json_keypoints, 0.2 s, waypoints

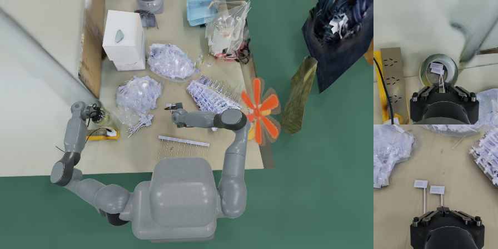R 614 -6 9, 49 8 -87, 16 -99 0, 1. L 576 515 57, 28 4 -96, 96 -10 28, 15. Camera 9 -39 1346, 36 -2 -93, -3 -100 1
{"right": {"points": [555.1, -15.7, 113.1, 612.8, 4.3, 9.2, 616.1, -16.2, 9.2]}, "left": {"points": [542.8, 511.1, 171.7, 593.0, 513.7, 61.3, 559.6, 517.1, 51.8]}}

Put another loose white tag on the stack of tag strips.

{"right": {"points": [554.7, -14.9, 141.9, 612.3, 4.9, 38.0, 615.5, -14.9, 37.9]}, "left": {"points": [543.0, 511.1, 194.2, 593.9, 513.7, 84.0, 559.1, 517.1, 74.0]}}
